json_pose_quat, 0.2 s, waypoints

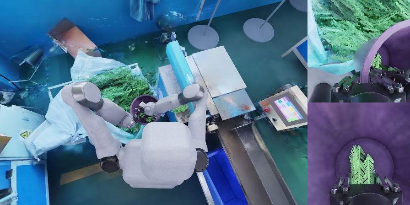R 334 64 601, 3 12 -99, 81 -58 -5, 44. L 271 133 731, 20 -16 -97, 79 -55 26, 18. Camera 26 12 1898, 33 0 -95, 2 -100 1
{"right": {"position": [0.334, 0.064, 0.601], "rotation": [0.049, -0.888, -0.456, -0.040], "gripper": 0.044}, "left": {"position": [0.271, 0.133, 0.731], "rotation": [0.120, 0.879, 0.458, 0.054], "gripper": 0.018}}

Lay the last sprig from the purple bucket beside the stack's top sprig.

{"right": {"position": [0.336, 0.065, 0.620], "rotation": [0.049, -0.887, -0.457, -0.041], "gripper": 0.000}, "left": {"rotation": [0.121, 0.879, 0.458, 0.054], "gripper": 0.000}}
